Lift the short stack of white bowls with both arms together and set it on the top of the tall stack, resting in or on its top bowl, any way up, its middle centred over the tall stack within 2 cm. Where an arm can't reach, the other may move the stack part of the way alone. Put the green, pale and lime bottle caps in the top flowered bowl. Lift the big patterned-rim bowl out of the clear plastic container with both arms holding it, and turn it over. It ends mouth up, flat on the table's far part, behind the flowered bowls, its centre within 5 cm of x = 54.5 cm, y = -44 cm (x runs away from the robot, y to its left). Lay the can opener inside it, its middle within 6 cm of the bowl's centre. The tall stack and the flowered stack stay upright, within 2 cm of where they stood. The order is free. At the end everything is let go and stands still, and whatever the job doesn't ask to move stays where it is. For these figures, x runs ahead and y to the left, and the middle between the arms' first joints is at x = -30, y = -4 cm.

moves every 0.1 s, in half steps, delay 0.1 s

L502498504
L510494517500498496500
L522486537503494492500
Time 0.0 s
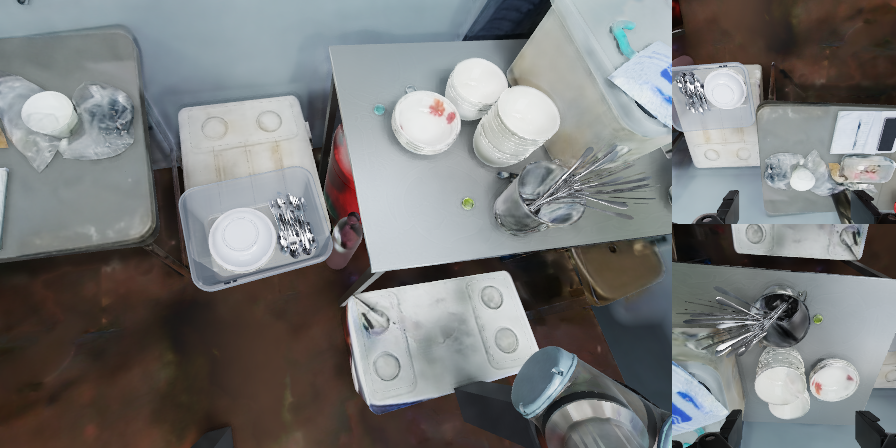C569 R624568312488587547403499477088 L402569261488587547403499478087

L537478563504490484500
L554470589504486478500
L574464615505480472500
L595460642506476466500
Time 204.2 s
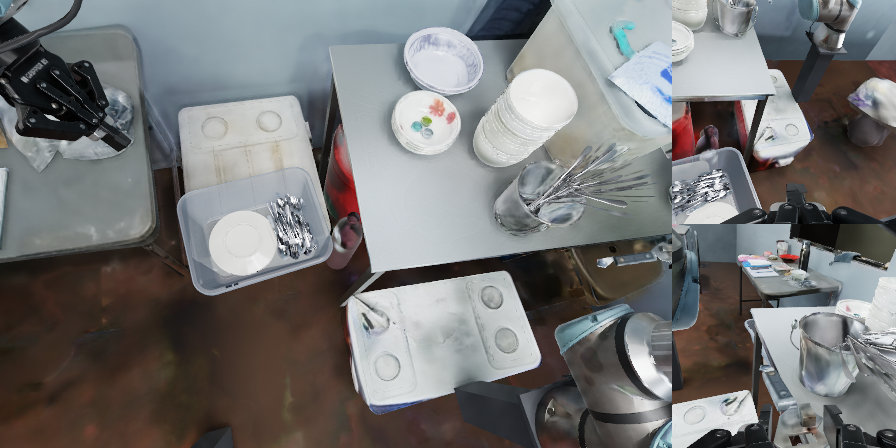C569 R673635296416552516510486598044 L441604315561574472488473404000

R461420560539336462490
R457404576540326464490
R451388593540318468490
R439372610537312472490
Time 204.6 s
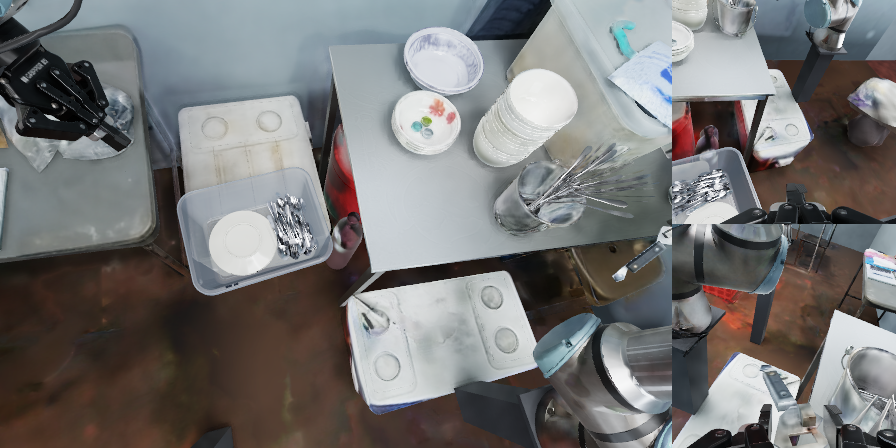C569 R668626302431567473445475580044 L441604315561574472488473404000

R426358622533310476490
R408344633529310477490
R392332639523312478490
R374326637518320480490
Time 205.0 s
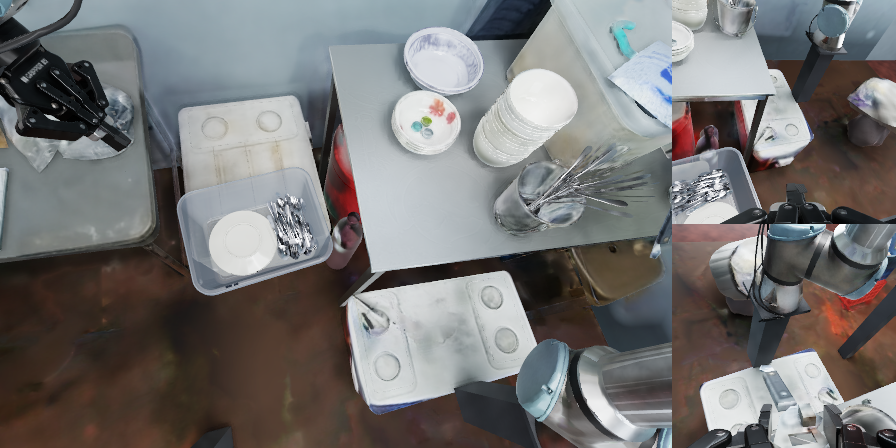C569 R660610316474579445403477512044 L441604315561574472488473404000

R396364603512366485490
R386364596510374485490
R377364587506382485490
R368358582506382483490
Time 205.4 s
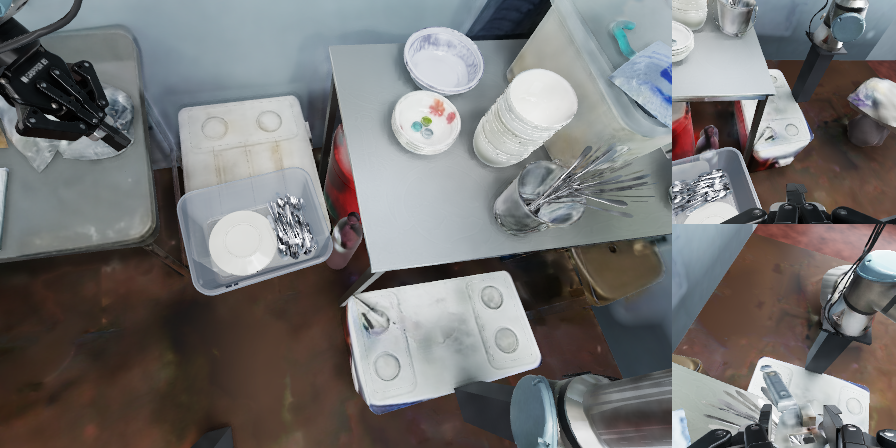C569 R647592330517583447415485450044 L441604315561574472488473404000

R363358573504388482490
R368370562504400484490
R386390545502418486490
R414420532501440490490
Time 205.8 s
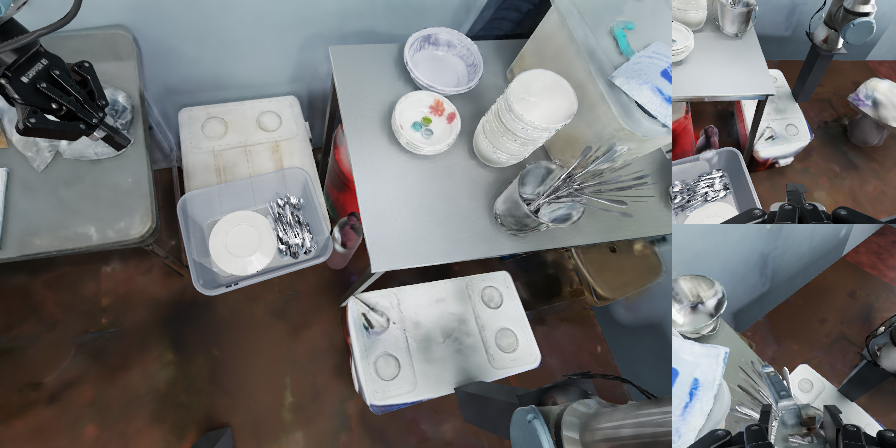C569 R631575340544582463446491416044 L441604315561574472488473404000

R443448520501462492490
R469470511500478496490
R483486506500490498490
R494494503
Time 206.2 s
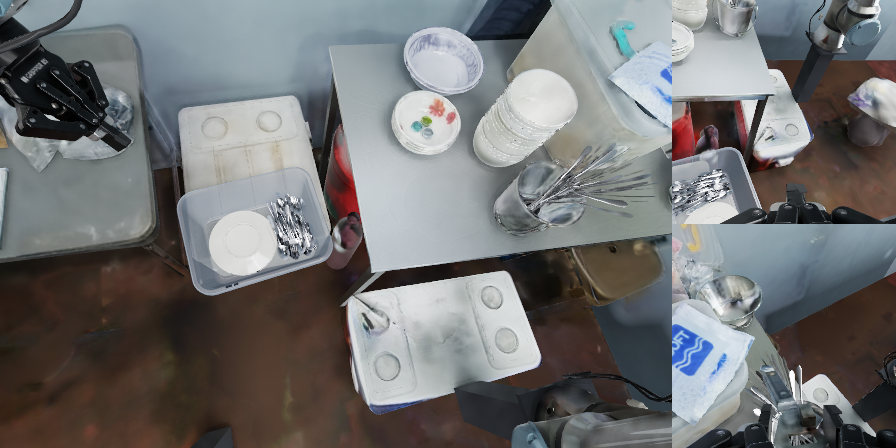C569 R623567342553580473464493407044 L441604315561574472488473404000

hold
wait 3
R496510516500496498490
R485532563499486494490
R463570629499472488490
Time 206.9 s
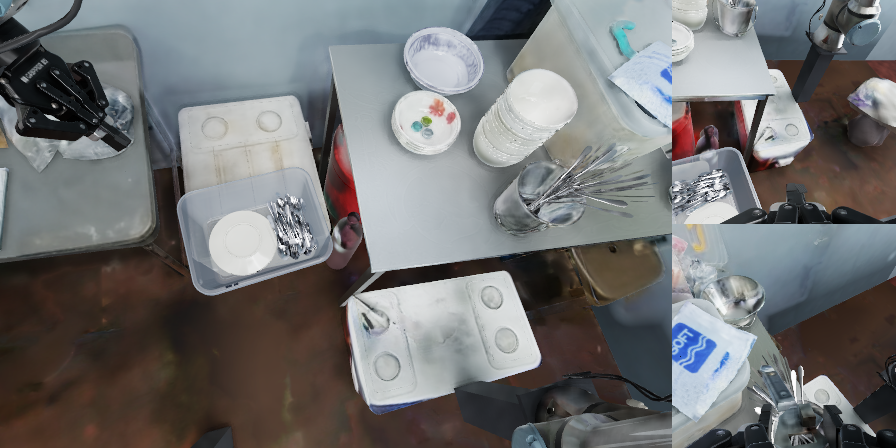C569 R622567343554580474465493406044 L441604315561574472488473404000

R435616700498454482490
R442604677500460484490
R413644716498450480490
R429612661500462484490
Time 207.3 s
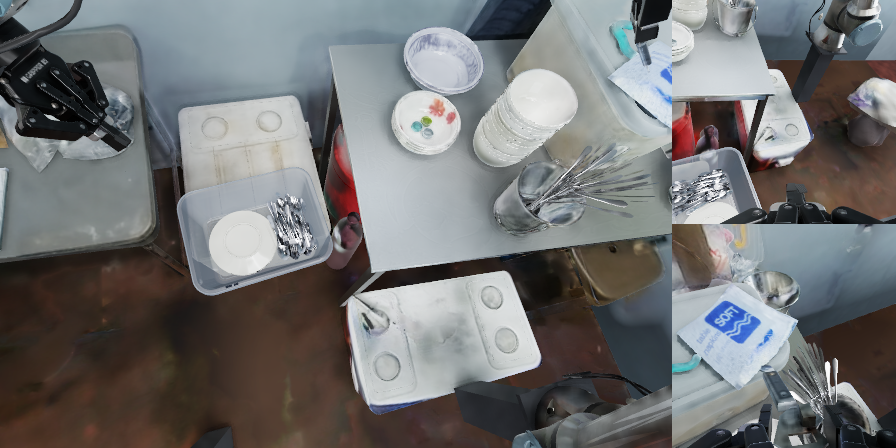C569 R617578362562577482479494402044 L441604315561574472488473404000

R397656698499450478490
R417622650498462484490
R381670678499452476490
R406634634498464482490
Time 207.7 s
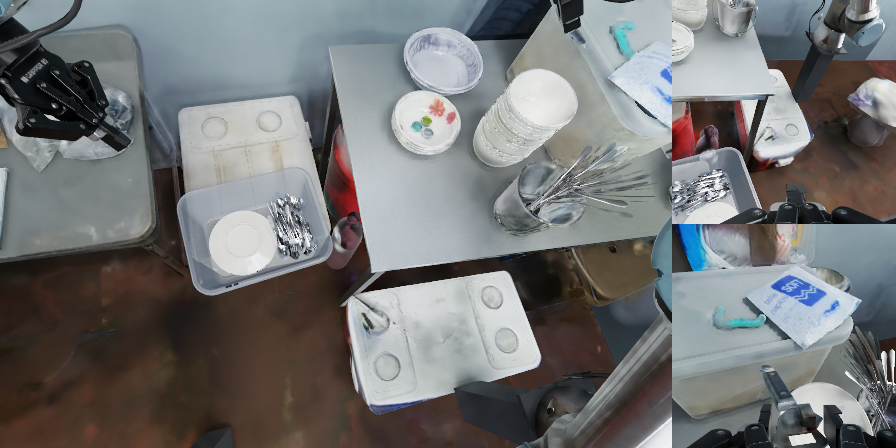C569 R607594384570571494497495400044 L441604315561574472488473404000

R374676653499454476490
R401636612498464482490
R376670621499458476490
R362688613499456474490
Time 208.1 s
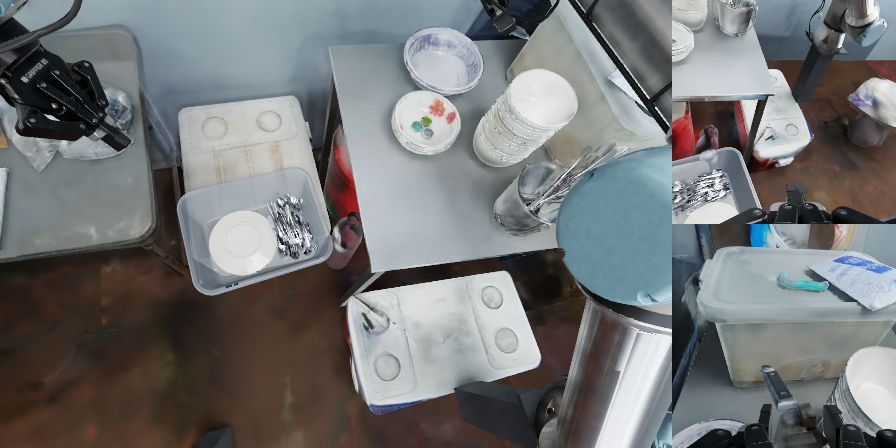C569 R593612401576565506514493401044 L441604315561574472488473404000

R388654586500466480490
R391650572500468480490
R416616551500476484490
R442582534499482488490
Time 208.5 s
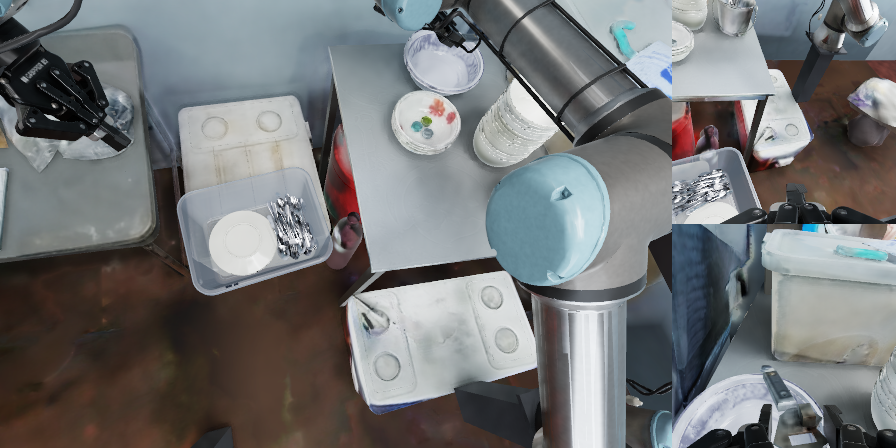C569 R579632413580557519529491405044 L441604315561574472488473404000

R464552520499490492490
R481528510500494496490
R491514505
R496506502
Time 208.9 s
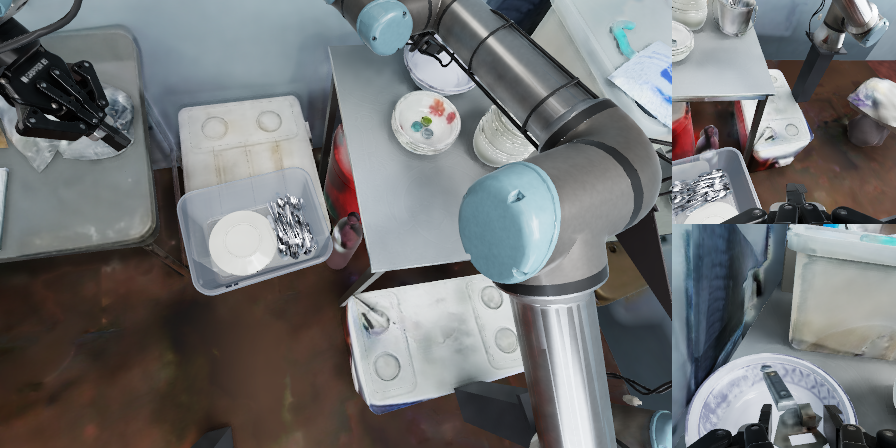C569 R574640416581554523534490406044 L441604315561574472488473404000

hold
hold
hold
hold
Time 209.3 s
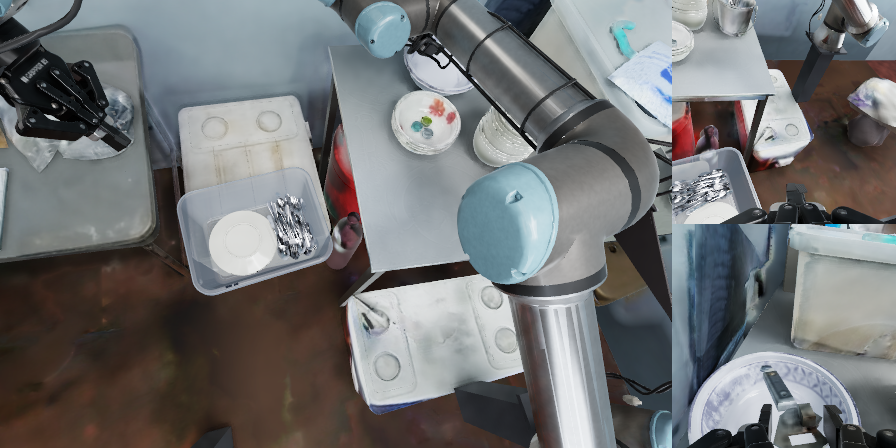C569 R573640416581554524534490407044 L441604315561574472488473404000

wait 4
R507530505502500496490
R523590511512500487490
R531618512516500482490
R529608509514500483490
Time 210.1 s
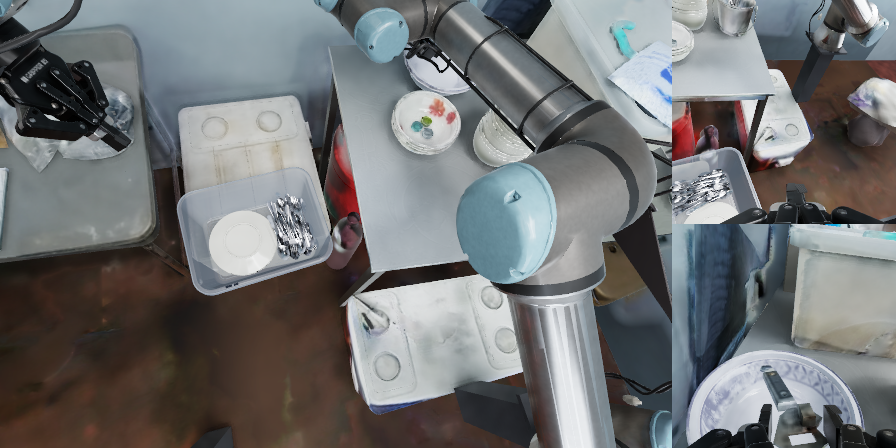C569 R574644417582552524534491406044 L441604315561574472488473404000

R522578504509500489490
R514546502505500493490
R508524501
R506512501
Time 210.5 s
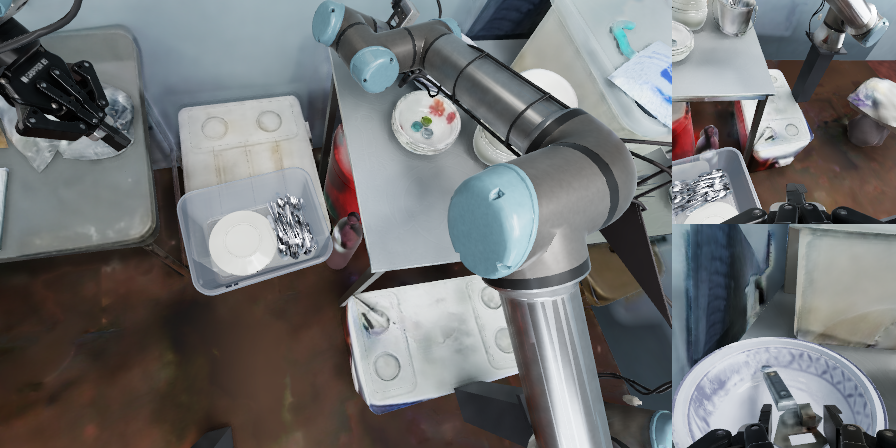C569 R577654417584547527534493406044 L441604315561574472488473404000

R504508500
R502504500
hold
hold
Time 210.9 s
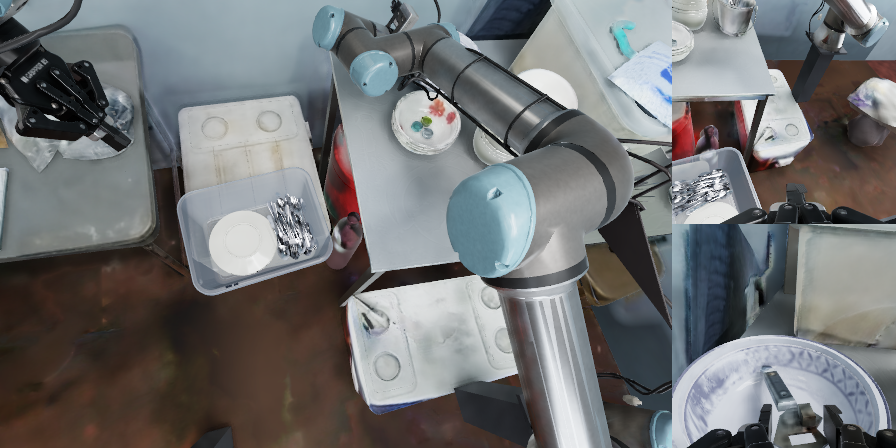C569 R577656417585546527533493406044 L441604315561574472488473404000

hold
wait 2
R500498500500500502514
R500498500500500502512
R500498500500500502512
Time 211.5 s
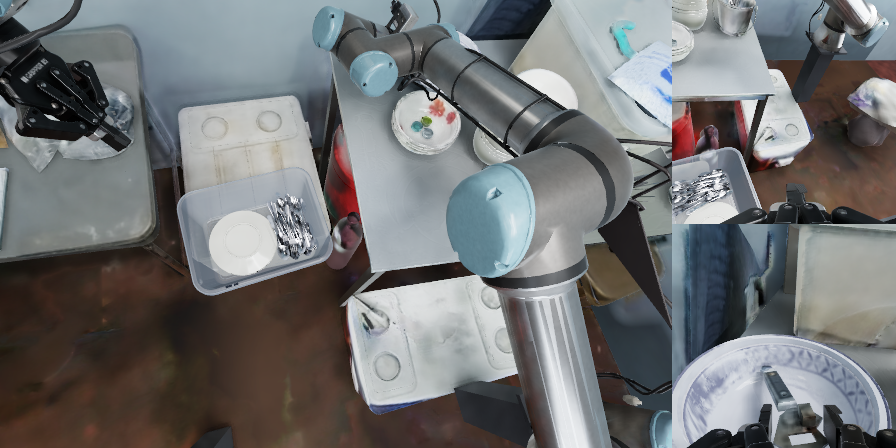C569 R577656417585546527533493406044 L441604315561574472488473404000

R500498500500500500512
R500496500500500500512
hold
hold
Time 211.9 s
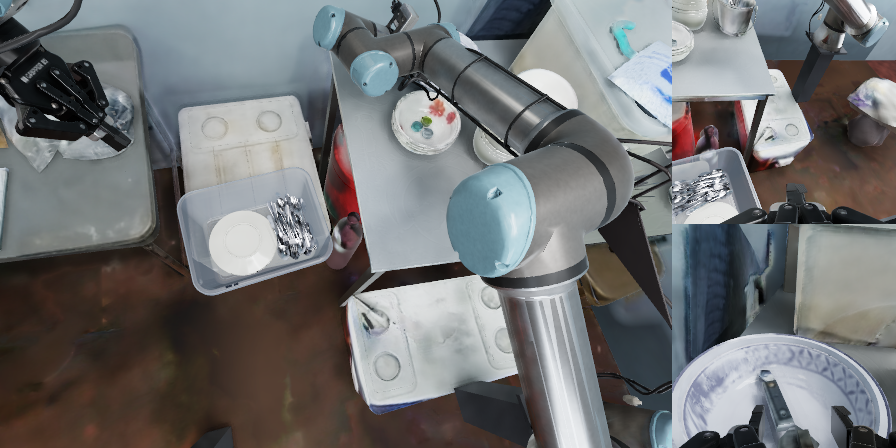C569 R577656417585546527533493406056 L441604315561574472488473404000

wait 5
R496488500
R494478499
R492466499
R490458497
R488454497
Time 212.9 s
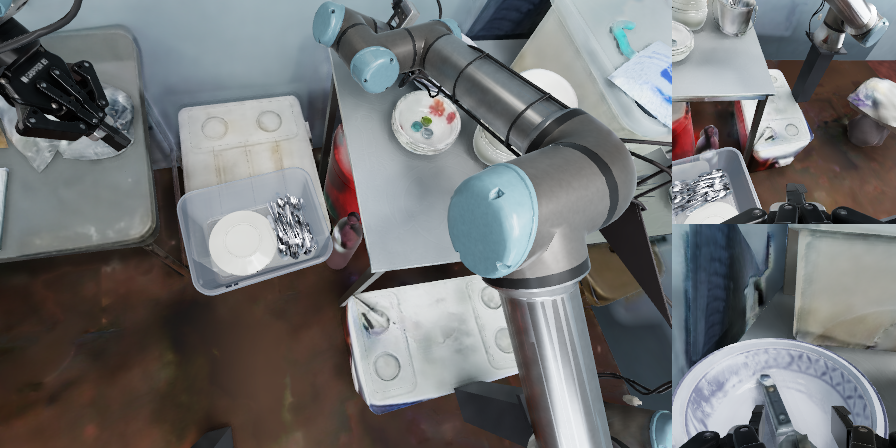C569 R577653417585546527533493406056 L441604315561574472488473404000

R490456497
R486456496
R485456494
R483456494
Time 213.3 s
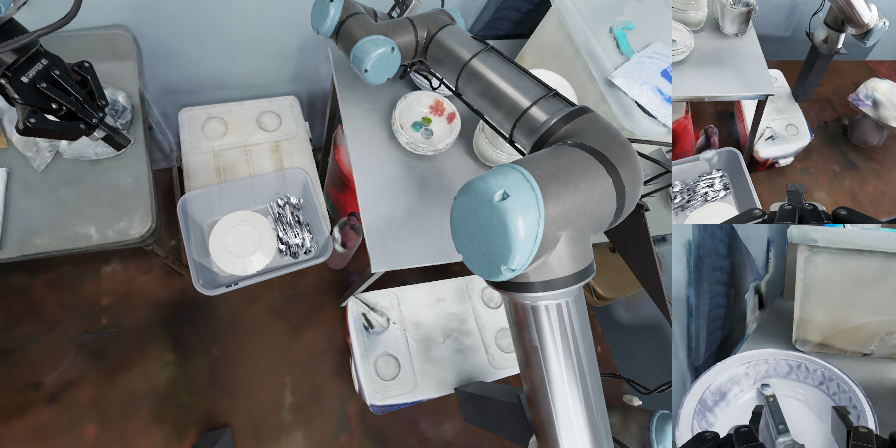C569 R576648417585546527533493406056 L441604315561574472488473404000

R483454494
R483454494
R481454494
R483456494
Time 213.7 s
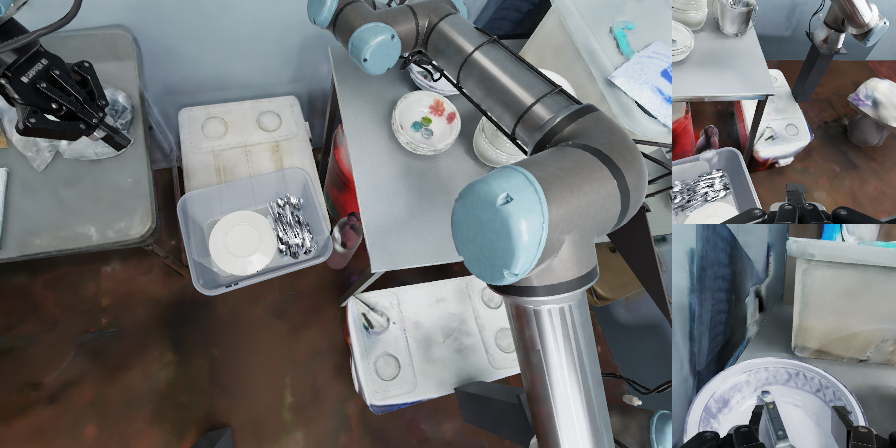C569 R574642416585546527533493406056 L441604315561574472488473404000

R487468494
R490478497
R494488497
R496494498
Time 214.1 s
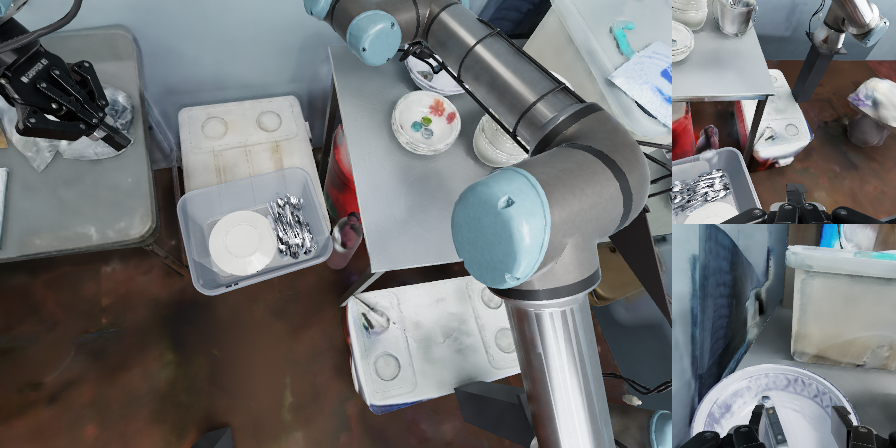C569 R572638416585546527533493406056 L441604315561574472488473404000

R496498500
hold
hold
hold
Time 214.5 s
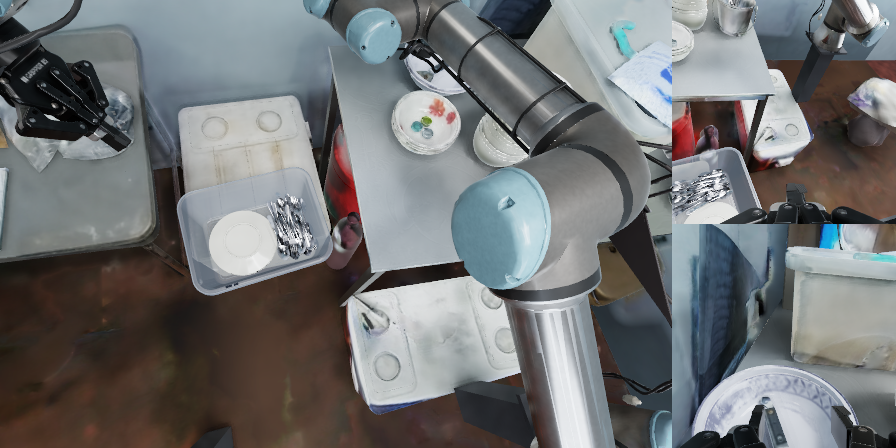C569 R572637416585546527533493406056 L441604315561574472488473404000

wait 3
R480488480499500506500
R432450426494496519500
R374402349488492537500
R383404360488494535500
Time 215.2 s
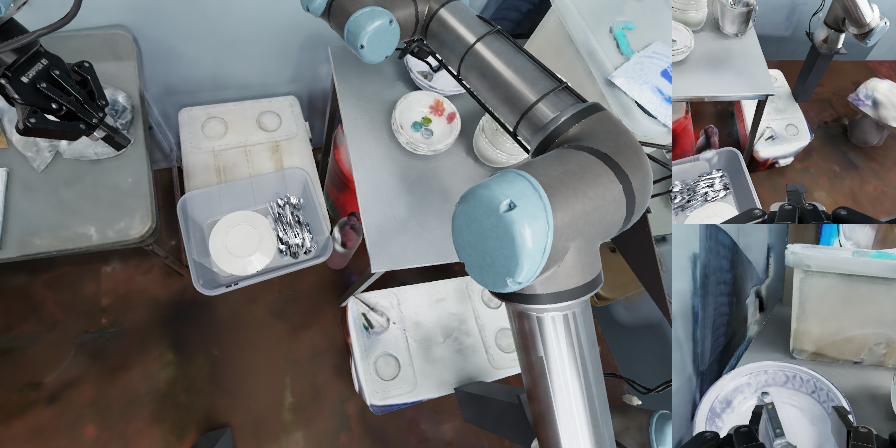C569 R569636413583549527534493406056 L441604315561574472488473404000

R354376300483490546500
R391406345486494535500
R382396312484492538500
R401410328486492535500
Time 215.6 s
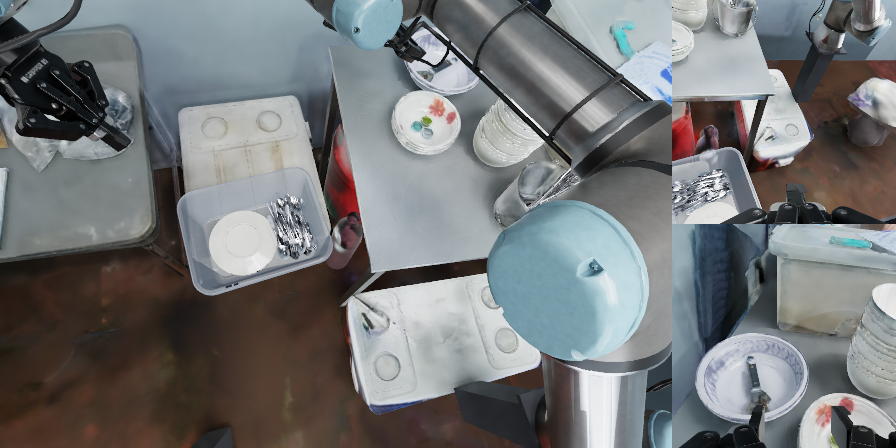C569 R553623393573564526538494408056 L441604315561574472488473404000

R429432367489494525500
R454454410494496517500
R476474449497498510500
R489486475
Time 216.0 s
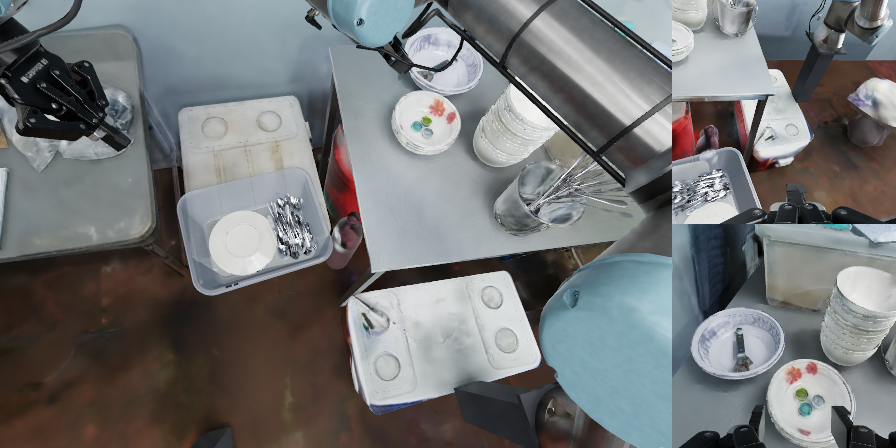C569 R543615376564573524541494409056 L441604315561574472488473404000

R495492487
R499494494
R500496498
hold
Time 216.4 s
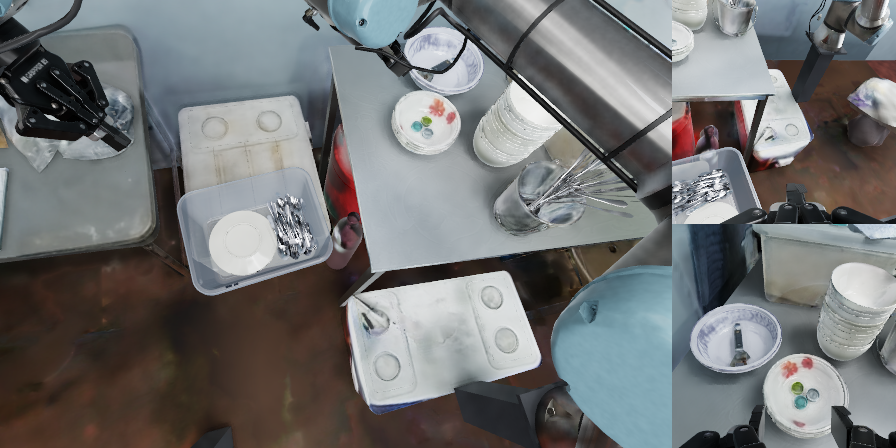C569 R542614374563574524542494409056 L441604315561574472488473404000

hold
hold
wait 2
L500500500500500500540
L500500500500500500540
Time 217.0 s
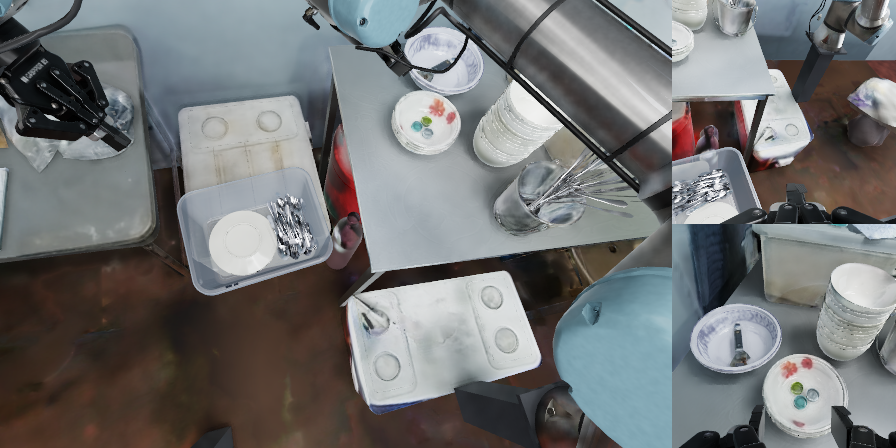C569 R542613374563574524542494409056 L441604315561574472488473404000

L500500500500500500540
L500500500500500500540
L500500500500500500540
L500500500500500500540
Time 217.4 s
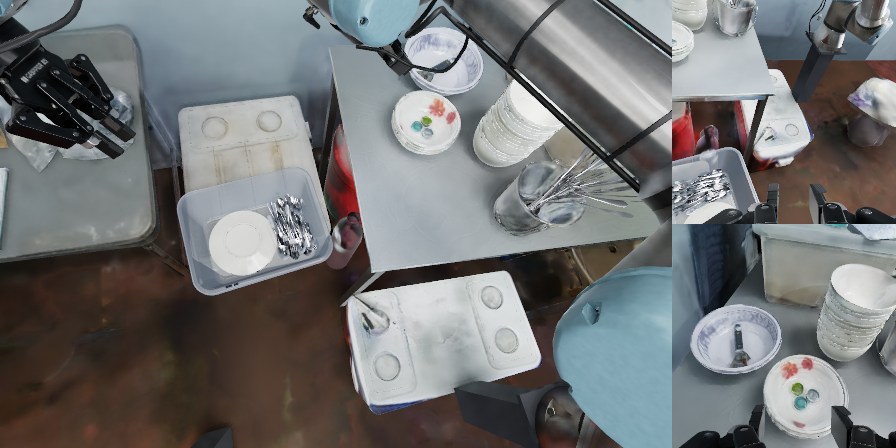C569 R542613374563574524542494409056 L441604315561574472488473404034

L500500500500500500540
L500500500500500500540
L500500500500500500537
L500500500500500500523
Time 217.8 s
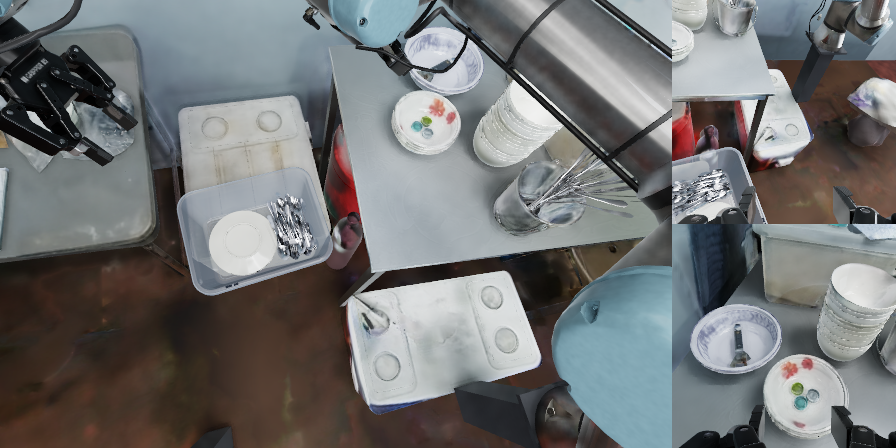C569 R542613374563574524542494409056 L441604315561574472488473404071

L500500500500500500510
L500500500500500500507
hold
hold
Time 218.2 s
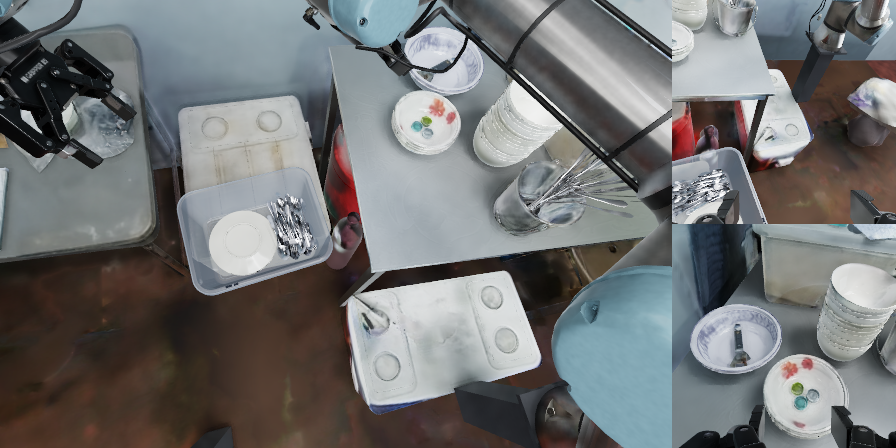C569 R542613374563574524542494409056 L441604315561574472488473404087

hold
hold
hold
hold
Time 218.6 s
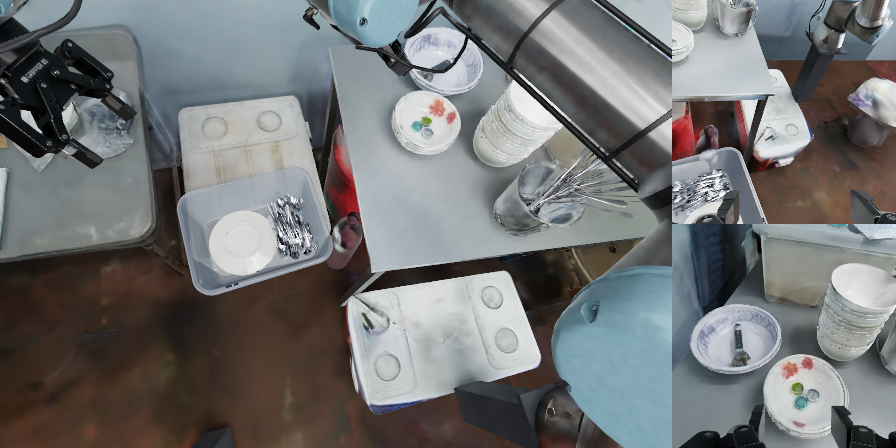C569 R542613374563574524542494409056 L441604315561574472488473404087

hold
hold
hold
hold
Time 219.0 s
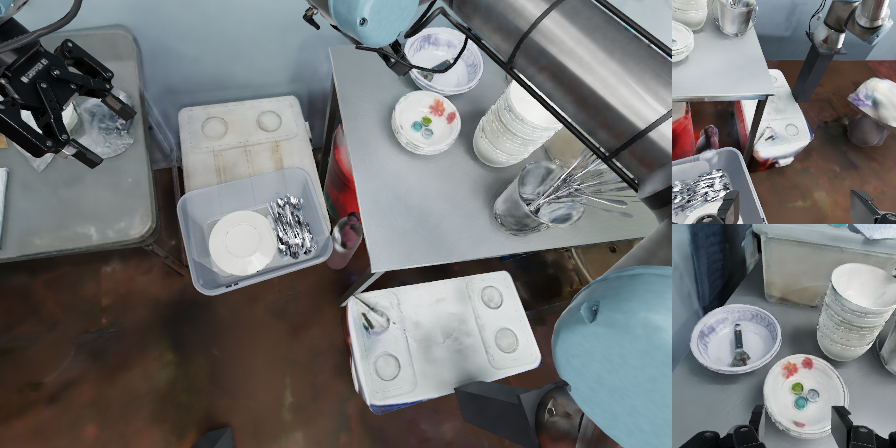C569 R542613374563574524542494409056 L441604315561574472488473404087

hold
hold
hold
hold
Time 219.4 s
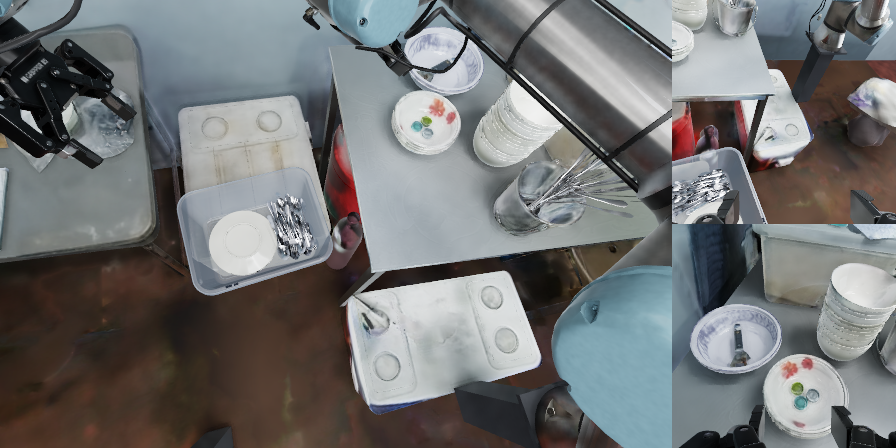C569 R542613374563574524542494409056 L441604315561574472488473404087

done
